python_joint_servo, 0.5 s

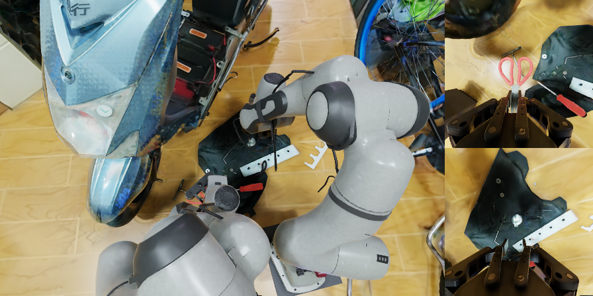R joints -24 36 19 -132 -9 154 29, 447 -229 133, -20 13 -97, -47 -88 -2, 38. L joints -94 24 26 -163 -38 177 -62, 207 22 157, 11 17 -98, 51 -86 -9, 19. Camera 87 -4 1212, 30 -7 -95, -23 -97 0
right.servo_j([-0.411, 0.627, 0.333, -2.306, -0.164, 2.680, 0.504])
right.gripper.move(0.038)
left.servo_j([-1.639, 0.425, 0.454, -2.847, -0.665, 3.090, -1.081])
left.gripper.move(0.019)

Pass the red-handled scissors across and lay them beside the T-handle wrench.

right.servo_j([-0.305, 0.674, 0.237, -2.320, -0.223, 2.838, 0.593])
right.gripper.move(0.039)
left.servo_j([-1.400, 0.491, 0.177, -2.895, -0.809, 3.262, -1.205])
left.gripper.move(0.000)
